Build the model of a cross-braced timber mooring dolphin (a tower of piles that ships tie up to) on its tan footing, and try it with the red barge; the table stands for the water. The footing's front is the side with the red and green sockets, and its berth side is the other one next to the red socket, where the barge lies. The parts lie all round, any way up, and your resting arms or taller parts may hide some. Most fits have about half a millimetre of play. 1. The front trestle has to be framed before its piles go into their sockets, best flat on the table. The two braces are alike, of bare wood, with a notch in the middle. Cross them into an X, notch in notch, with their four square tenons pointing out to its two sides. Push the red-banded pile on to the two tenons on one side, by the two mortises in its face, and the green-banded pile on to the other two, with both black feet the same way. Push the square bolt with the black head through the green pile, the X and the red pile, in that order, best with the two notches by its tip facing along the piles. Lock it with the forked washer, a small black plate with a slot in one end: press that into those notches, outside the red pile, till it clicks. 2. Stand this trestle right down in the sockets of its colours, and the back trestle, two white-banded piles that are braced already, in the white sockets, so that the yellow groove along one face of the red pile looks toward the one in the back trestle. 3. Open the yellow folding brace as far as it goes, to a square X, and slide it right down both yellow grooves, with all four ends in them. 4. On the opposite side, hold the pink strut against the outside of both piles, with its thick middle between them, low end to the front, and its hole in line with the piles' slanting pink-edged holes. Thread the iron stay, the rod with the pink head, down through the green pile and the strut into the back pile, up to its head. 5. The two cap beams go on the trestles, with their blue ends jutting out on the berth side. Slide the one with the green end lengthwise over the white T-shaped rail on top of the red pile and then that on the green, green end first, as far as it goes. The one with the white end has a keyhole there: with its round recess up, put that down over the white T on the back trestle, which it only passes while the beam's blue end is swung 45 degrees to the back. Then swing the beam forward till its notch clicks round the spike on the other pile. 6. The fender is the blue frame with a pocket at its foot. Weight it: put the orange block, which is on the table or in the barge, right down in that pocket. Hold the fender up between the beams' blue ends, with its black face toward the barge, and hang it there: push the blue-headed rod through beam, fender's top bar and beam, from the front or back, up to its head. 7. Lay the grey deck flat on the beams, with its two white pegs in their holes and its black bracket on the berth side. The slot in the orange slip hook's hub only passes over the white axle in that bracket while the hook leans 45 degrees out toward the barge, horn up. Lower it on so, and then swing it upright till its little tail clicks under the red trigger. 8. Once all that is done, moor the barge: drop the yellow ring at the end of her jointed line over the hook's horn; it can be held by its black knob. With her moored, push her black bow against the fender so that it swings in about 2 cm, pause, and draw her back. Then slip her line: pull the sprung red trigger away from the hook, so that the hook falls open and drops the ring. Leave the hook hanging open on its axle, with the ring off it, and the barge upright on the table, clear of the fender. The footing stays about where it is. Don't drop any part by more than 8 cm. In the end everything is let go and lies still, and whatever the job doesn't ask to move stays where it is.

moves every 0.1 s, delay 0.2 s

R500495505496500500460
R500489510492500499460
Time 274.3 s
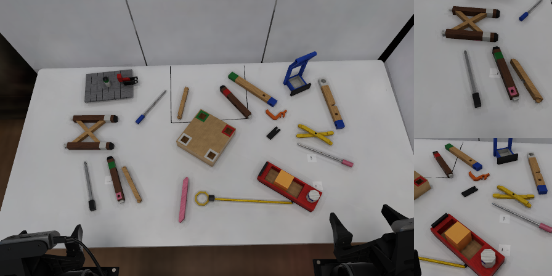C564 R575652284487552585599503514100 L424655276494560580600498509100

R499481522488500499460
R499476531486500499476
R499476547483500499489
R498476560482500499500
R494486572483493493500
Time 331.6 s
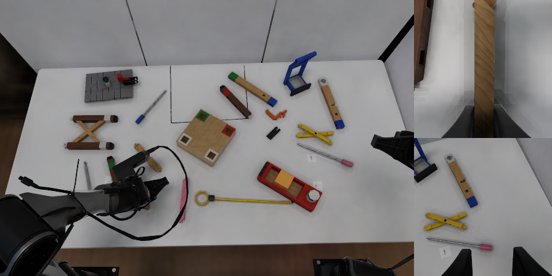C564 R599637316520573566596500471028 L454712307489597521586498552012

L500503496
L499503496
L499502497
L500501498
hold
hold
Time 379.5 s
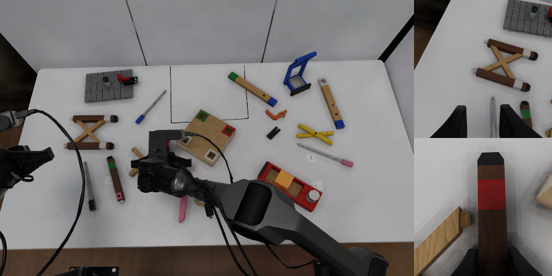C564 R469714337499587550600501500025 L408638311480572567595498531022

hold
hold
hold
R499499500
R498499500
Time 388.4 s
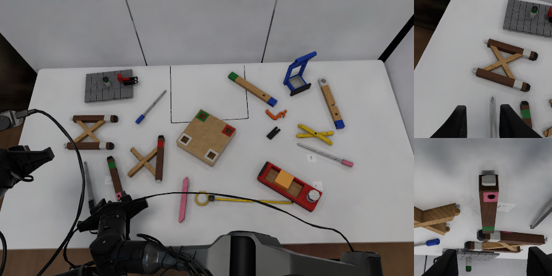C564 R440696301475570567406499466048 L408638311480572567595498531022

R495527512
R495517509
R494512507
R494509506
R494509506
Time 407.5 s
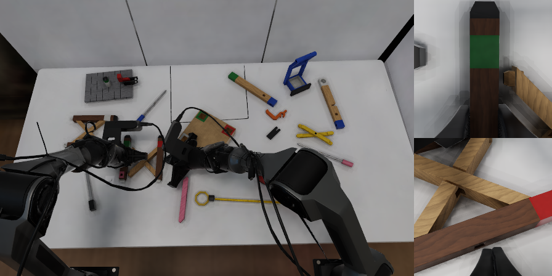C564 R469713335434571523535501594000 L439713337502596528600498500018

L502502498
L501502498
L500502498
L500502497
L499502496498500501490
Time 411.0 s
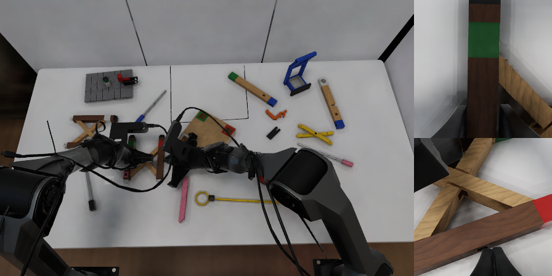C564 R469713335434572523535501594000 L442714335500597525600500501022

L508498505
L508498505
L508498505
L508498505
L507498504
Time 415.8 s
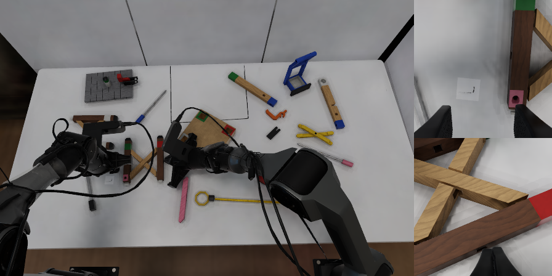C564 R469713335434571523534501594000 L429694318497599512599502515043

L476516457488487495500
L488528473493492496500
L497524487497497498500
L500516495
L501509498
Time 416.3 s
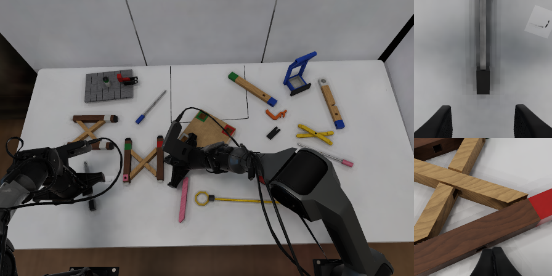C564 R469713335434571523534501594000 L418698303502600497594499533043

L501507497
L501506496
L501506496
L501505497
L501503498
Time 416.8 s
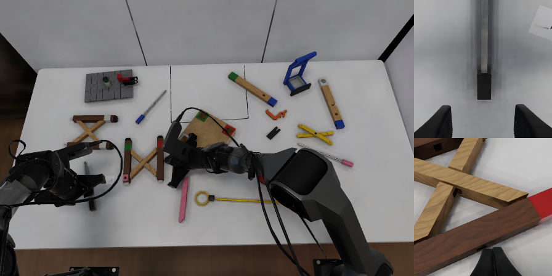C564 R469713335434572523534501594000 L418699303502600497594499533043

hold
hold
hold
L501511500
L501521499
L501518500
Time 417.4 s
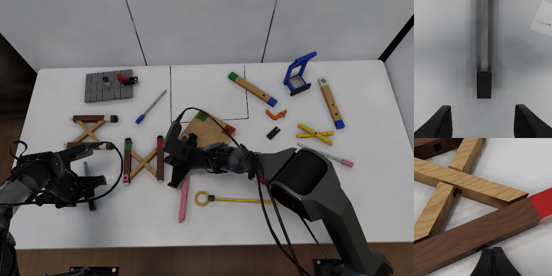C564 R469713335434572523534501594000 L418700302502600497594499533043

L500517501
L500516501
L500517500
L500515500
L500509501
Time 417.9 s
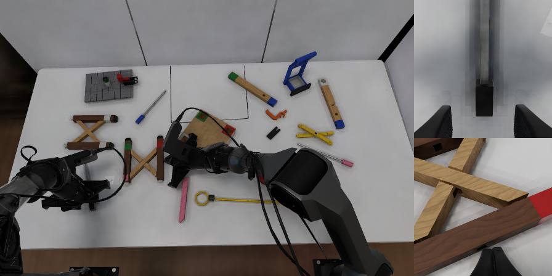C564 R469713335434572523534501594000 L419709302502600496594499533043

L500507501
L500507500
L500508500
L500509500
L500509500
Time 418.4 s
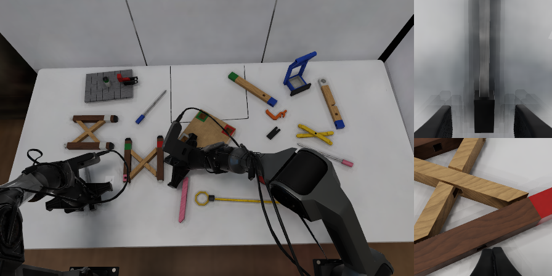C564 R469713335434572523534501594000 L419712302502600497594499533043

L500506500
L500503500
hold
hold
hold
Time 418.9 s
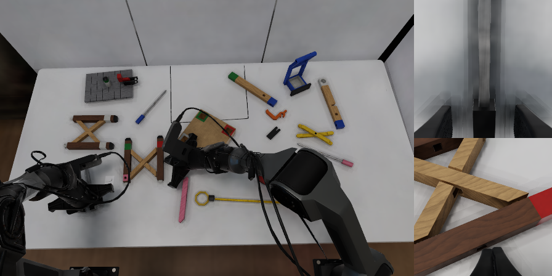C564 R469713335434572523534501594000 L419715302502600497594499533043

L500500500500500500460
L500500500500500500460
L500500499500500500472
L500500499500500500487
L500500499500500500487
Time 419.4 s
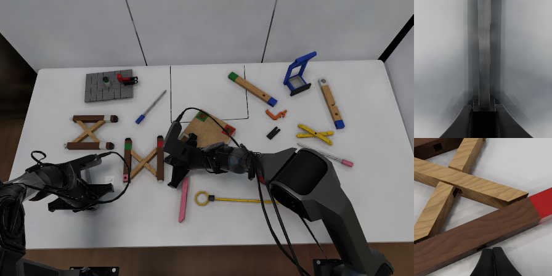C564 R469713335434572523534501594000 L419715302502600497594499533014

L500500499500500500487
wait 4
R506496500 L500492500
R513492500 L500484502
R515489500 L500478503
R515488500 L499475503
R504487497504498500500 L501469507501505500490
R494487494507498498500 L503464510502511500490
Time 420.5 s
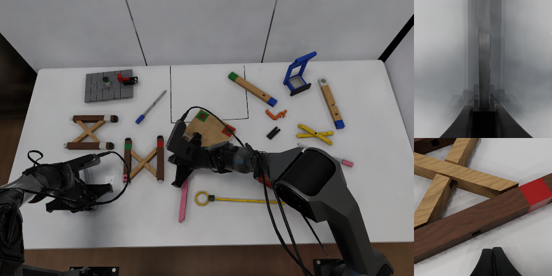C564 R474710335435572524536501593000 L419710301502600496594499533014

R489486497511499496500 L505458513502521500490
R488486498512501495500 L507455514501528500490
R492487502512502492500 L508457516501536500490
R497488506511502490500 L508460518501542500490
R501491507509501488500 L509466521501546499490
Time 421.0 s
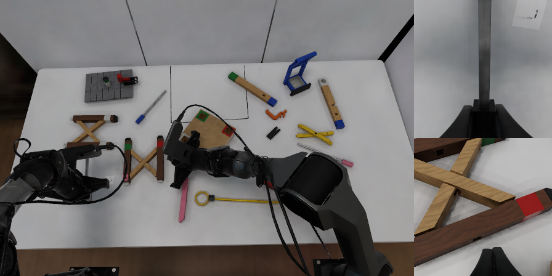C564 R472706334439572533535487593000 L421696305502600497600498506014

R503493506507500487500 L509472523501548499490
R504497501502498486500 L510480526501549499490
R503501497497495485500 L512487527501549500490
R500500495496495490500 L509492519501534500490
R497500495497496496500 L505494511501518500490
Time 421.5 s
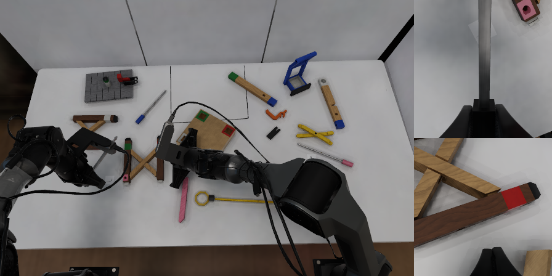C564 R475705336455580539531473591000 L424687314501600497582497443014

R497501498 L501495505500506500490
R496500500 L501495504
R496500501 L501495504
R496500501 L501496503
R496500501 L500498502
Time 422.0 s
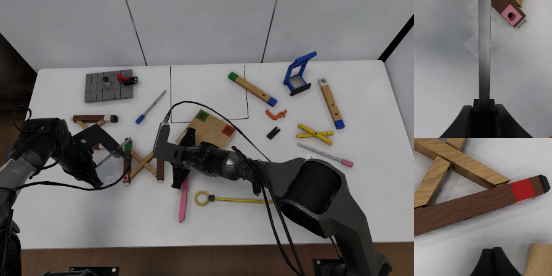C564 R475705334457583535527475593000 L426686316501600497573498432014

R497500501
R498500500
hold
hold
hold
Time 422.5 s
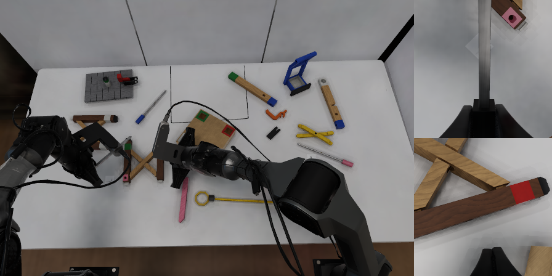C564 R474705334457583535526475593000 L426686316501600497572498431014

R500502496496497497530 L504504510501515499490
R501505492492494494530 L508508521502530499490
R500507488488488494520 L511518530503542499490
R500508486485485496500 L513525534504545499490
R499506492484483500500 L512535533504541499490
R499504497485482503500 L510542531504536500490
R501506507487485505500 L507543522503524500490
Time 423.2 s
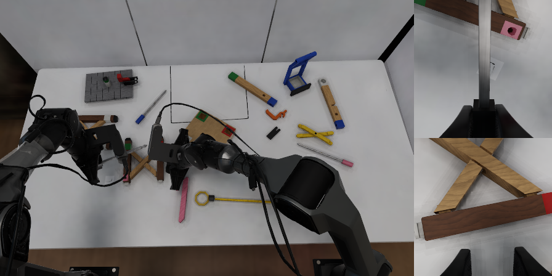C564 R472706331457588519512485598029 L429693324500600496535497406014

R504510514490488505500 L504540515503515499490
R496514510494492503500 L502525509503507499490
R488516503497496501500 L501513503502503499490
R489511497498498500500 L500505499
R494506494 L500503497
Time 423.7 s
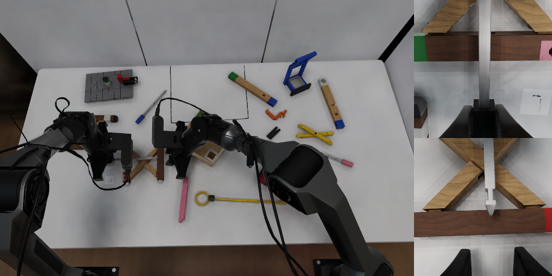C564 R470710335449586500496498600029 L431708332500600500506500400014

R499501495 L500503497
R501500497 L500503497
R501500497 L500502497
R501500497
R501500497
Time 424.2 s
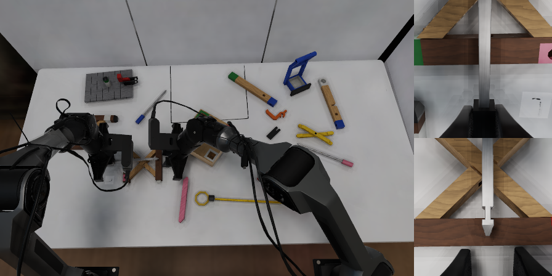C564 R468712335449586499495499600029 L431708331500600499506499400014

R501500498
hold
hold
hold
hold
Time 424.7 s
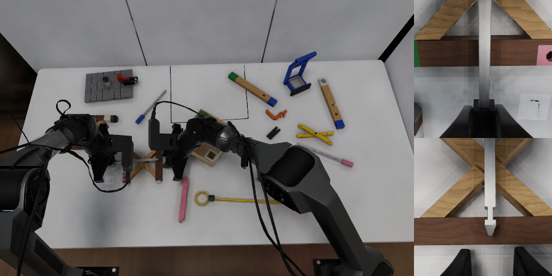C564 R468712334450587497495500600029 L431708331501600499506499400014

L485499500500499501490
L470499499500499502490
L460499498500499503490
L457499498501501504490
L457499498500501504490
L458499498500502504490
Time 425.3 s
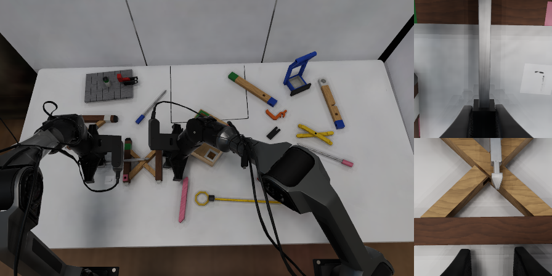C564 R468712334450587497495500600029 L421709330500600499509499400014

L471498499500502503490
L474498501500502503490
L475498503500502503490
L475498503500502503490
L479499502
